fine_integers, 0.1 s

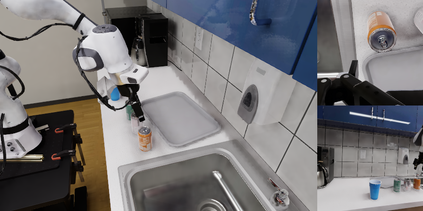R 511 -206 194, 25 0 -97, 2 100 0, 87. Camera 392 -842 676, 24 79 -57, 95 -30 -1
51064,-20616,19373,298,28859,32,8720

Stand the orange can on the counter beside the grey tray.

done
